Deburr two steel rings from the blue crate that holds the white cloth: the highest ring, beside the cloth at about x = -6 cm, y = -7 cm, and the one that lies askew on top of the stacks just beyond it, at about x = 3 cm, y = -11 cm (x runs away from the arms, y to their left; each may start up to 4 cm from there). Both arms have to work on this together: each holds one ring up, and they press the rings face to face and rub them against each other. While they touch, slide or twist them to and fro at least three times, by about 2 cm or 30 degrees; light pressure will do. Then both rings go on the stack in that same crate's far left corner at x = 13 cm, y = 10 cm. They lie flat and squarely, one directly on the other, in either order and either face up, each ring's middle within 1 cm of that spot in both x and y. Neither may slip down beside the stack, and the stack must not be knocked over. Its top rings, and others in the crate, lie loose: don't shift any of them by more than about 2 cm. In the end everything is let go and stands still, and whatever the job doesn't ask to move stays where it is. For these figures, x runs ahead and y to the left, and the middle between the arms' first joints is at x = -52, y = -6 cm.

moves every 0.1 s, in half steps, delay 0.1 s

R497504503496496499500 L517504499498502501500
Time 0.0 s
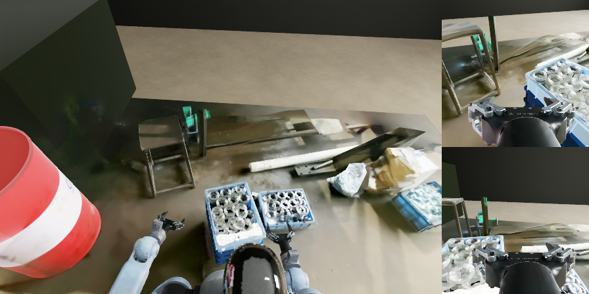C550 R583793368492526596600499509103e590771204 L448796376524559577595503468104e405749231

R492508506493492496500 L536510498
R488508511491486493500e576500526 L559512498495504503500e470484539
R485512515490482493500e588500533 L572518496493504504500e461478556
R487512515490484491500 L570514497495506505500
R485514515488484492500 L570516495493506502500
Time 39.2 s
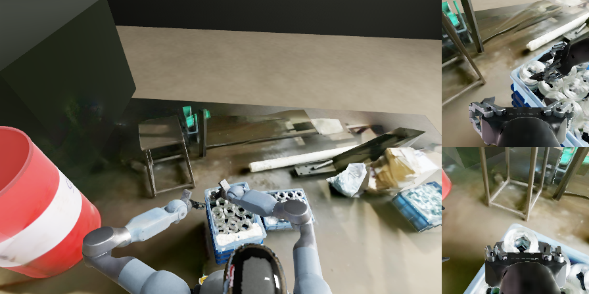C550 R494829428459579545574500567072e590728344 L473814406524579556592500460102e395717306

R503524511
R505518504
R502512501
R500506500502500501517
R500504500500500500517
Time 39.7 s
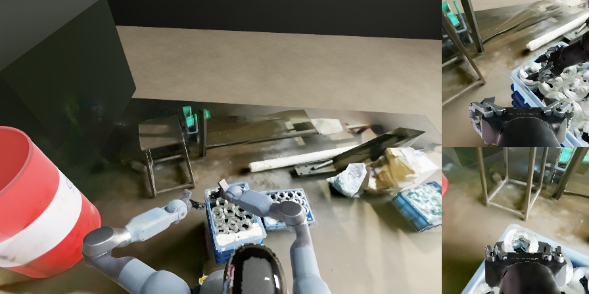C550 R494832429459579546575500567072e587730344 L473814406524579556592500460102e395717306

R502504499500500500515
R502504499500500500505e505508497
R502504499
R505506495
R507504498
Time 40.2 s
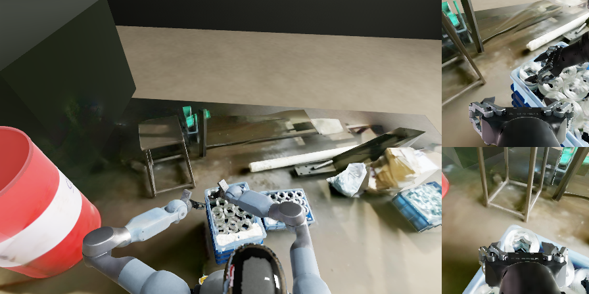C550 R493832429459579546574500567088e587731343 L473814406524579556592500460102e395717306

R508490494
R510474493
R524454482
R537442467
R544452454500498500509
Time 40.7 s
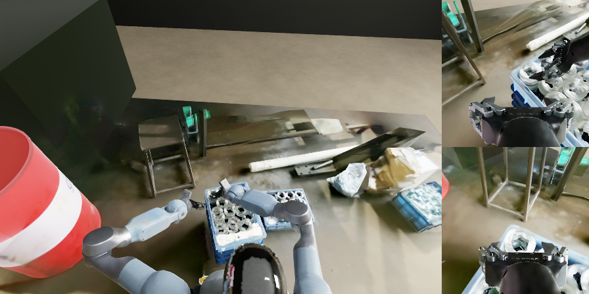C550 R498826427460579546575500566088e593727343 L473814406524579556592500460102e395717306

R541462449500498500509
R541472451498498499506
R521482469
R520484474500500500505
R524484474
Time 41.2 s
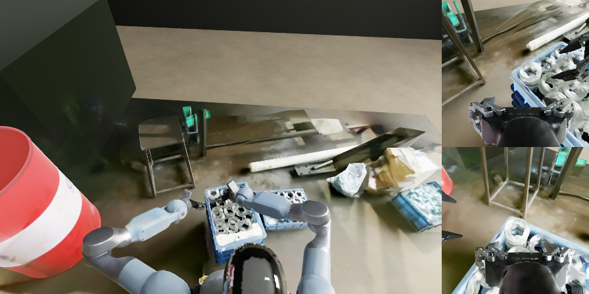C550 R507818418459579546574500567097e608721340 L473814406524579556592500460102e395717306

R527484477
R520486481e520468497
R515490484e513468499
R515494490
R515498490
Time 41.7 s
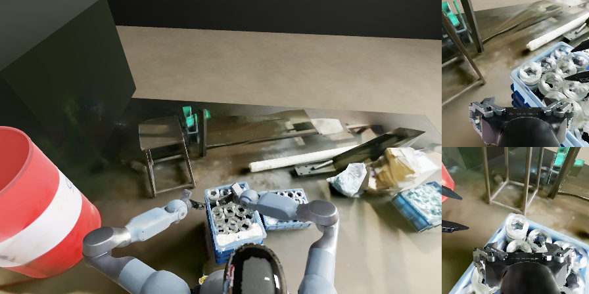C550 R511814413459579546574500567101e614715339 L473814406524579556592500460102e395717306

R515496490
R513494491e507478498
R513494489e506476500
R513496491
R510500495
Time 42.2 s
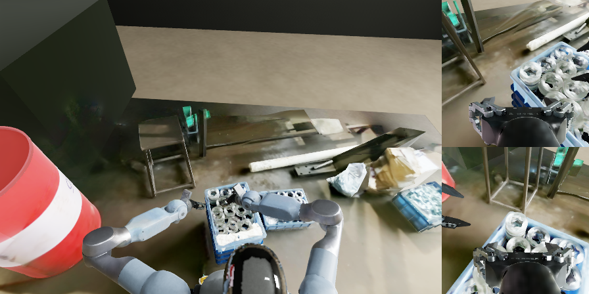C550 R513813411459579546574500567101e616713338 L473814406524579556592500460102e395717306

R507502498
R504502499
R504502499
R506502500
R504502499
R504502499
R504502499
R504502499
R504502499
R504500499
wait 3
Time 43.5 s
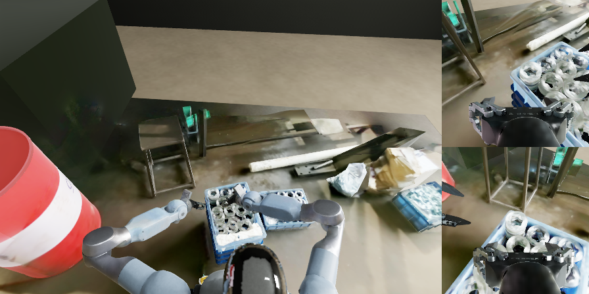C550 R514813411459579546574500567101e617712338 L473814406524579556592500460102e395717306

hold
hold
hold
hold
hold
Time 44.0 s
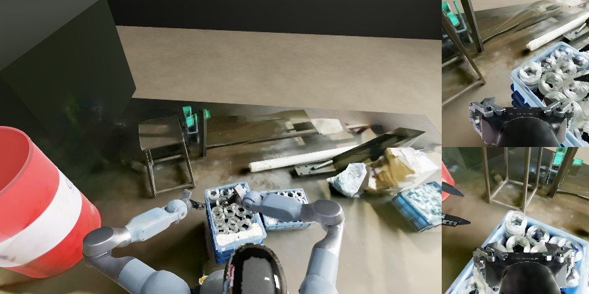C550 R514813411459579546574500567101e617712338 L473814406524579556592500460102e395717306

hold
hold
hold
hold
hold
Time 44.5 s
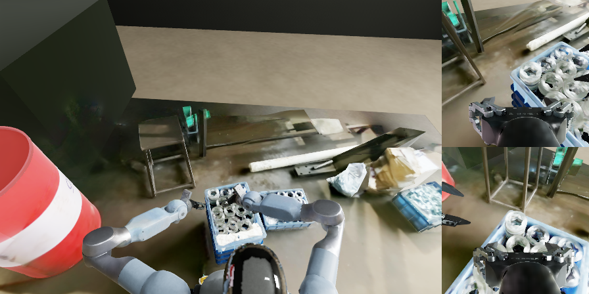C550 R514813411459579546574499567101e617712338 L473814406524579556592500460102e395717306

done
